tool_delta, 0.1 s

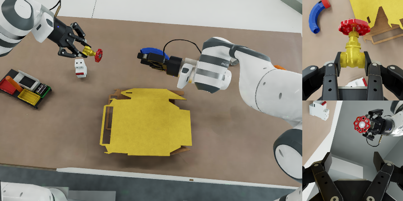R -31 751 540, -96 2 28, -12 -93 -34, 78. L -242 735 560, 59 80 -4, -29 16 -94, 39. Camera 965, 1 90 43, 100 -2 0

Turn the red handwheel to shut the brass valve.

R505506489504504483501 L461497478496500500461
